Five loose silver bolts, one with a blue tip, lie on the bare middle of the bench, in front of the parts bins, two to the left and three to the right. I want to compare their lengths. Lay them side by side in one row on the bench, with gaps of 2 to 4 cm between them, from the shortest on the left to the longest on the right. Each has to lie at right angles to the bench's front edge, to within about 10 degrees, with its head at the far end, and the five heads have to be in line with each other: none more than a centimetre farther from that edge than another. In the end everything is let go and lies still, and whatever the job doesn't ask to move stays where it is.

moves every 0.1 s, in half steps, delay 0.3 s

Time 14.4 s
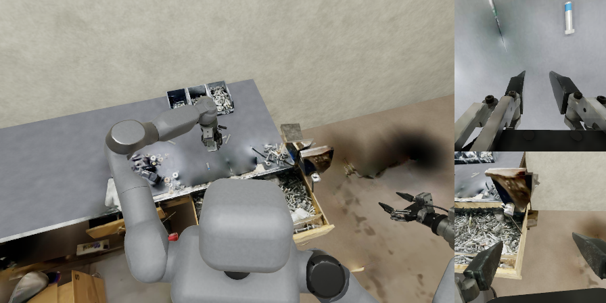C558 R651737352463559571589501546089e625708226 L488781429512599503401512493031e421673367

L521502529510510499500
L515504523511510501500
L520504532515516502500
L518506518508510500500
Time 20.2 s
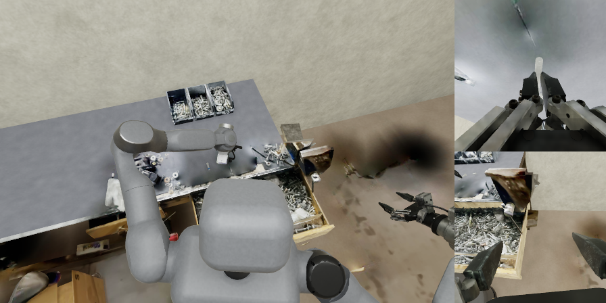C558 R651737352463559571589501546089e625708226 L502784431505592539401500513007e425673368

L507510469500490500494e501522504
L506510477500490500494e501524504
L504512478501482498494
L504510480499488498494
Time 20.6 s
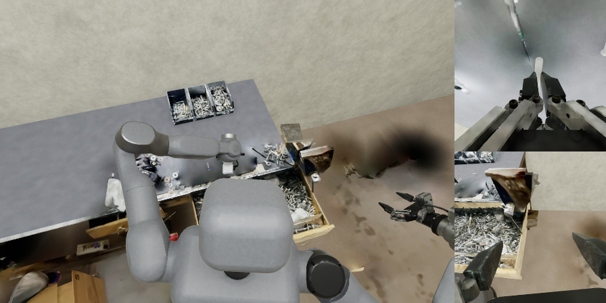C558 R651737352463559571589501546089e625708226 L501786421499592540400500497007e426675369

L506510484500488500494
L503512489502482501494
L505512490502488499494
L503510495502488499494
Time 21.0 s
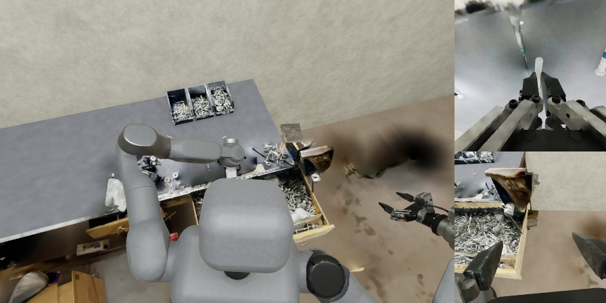C558 R651737352463559571589501546089e625708226 L501789417495592540401500487007e427679370

L501510498502486499494
L505510496502488499494
L502510499502494499494
L504510501
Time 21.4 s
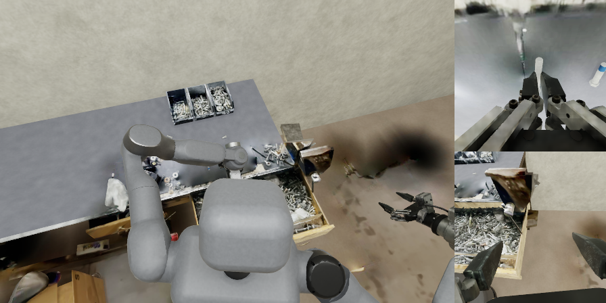C558 R651737352463559571589501546089e625708226 L501791415490591540403500476007e430681371

L503508503
L503502503500500500514
L502498501500500500514
L502498499500500500512
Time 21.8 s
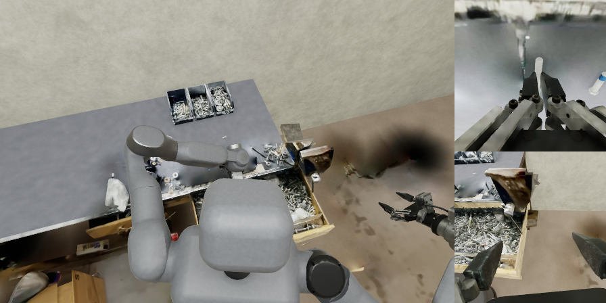C558 R651737352463559571589501546089e625708226 L501793415488591540404500472007e432683371

L502498499500500500505
hold
hold
hold
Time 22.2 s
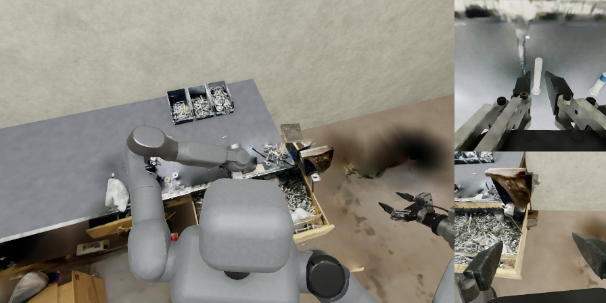C558 R651737352463559571589501546089e625708226 L501793415488591540404500472019e432683371

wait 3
L501482502
L501464502
L502456512502516499511
L500460521504530501511
L495470533504534501508
L494480537502534501500
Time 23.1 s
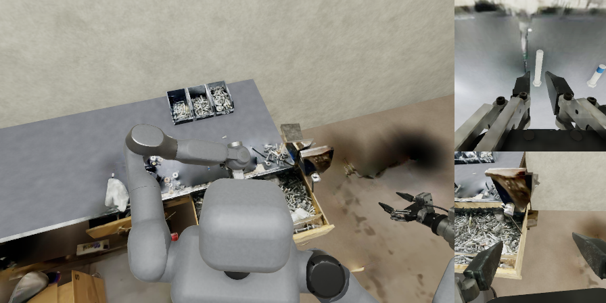C558 R651737352463559571589501546089e625708226 L502789415489591540403500474021e431680371

L490486543502532501500
L491488547505532503500e467498489
L487492548505532503500e472502490
L492496544501532502500
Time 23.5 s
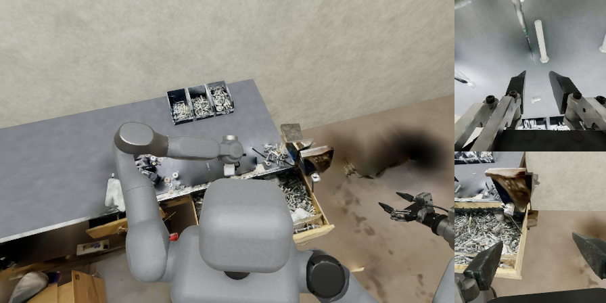C558 R651737352463559571589501546089e625708226 L502783421498590543400500496030e425675369

L489496547501530504500
L488494552502530506500
L488498550500532506500
L488498552499532504500e498498499
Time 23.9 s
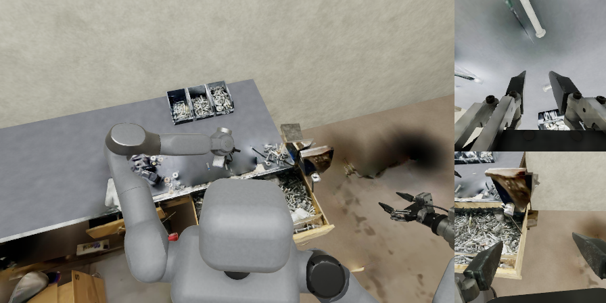C558 R651737352463559571589501546089e625708226 L502781431510589544403498525030e420674366

L486500550499530504500
L484502551497530505500
L486504550495530506500
L487504548495528506500e543472510
